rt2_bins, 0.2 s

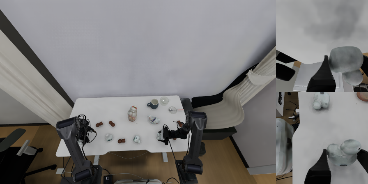R 250 -197 56, 17 64 -75, 98 -17 8, 62. L 231 470 60, -34 32 -88, -54 -83 -9, 63. Camera -54 11 1057, 63 -3 -78, -5 -100 1

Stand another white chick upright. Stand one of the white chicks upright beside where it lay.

0 129 128 126 152 130 121 201 127 126 125 133 147 132 198
